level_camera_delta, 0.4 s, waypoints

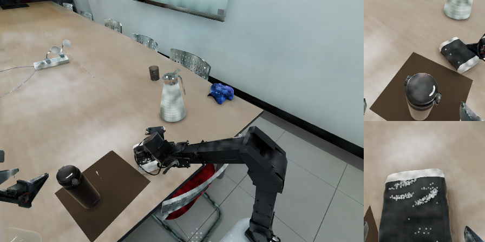R -127 591 446, -41 61 67, 91 23 34, 87. L -385 385 212, 16 51 84, 98 -2 -17, 86. Camera 696, 0 69 73, 100 0 0

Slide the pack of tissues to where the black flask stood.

R494476499502501509501 L500500500500500500501
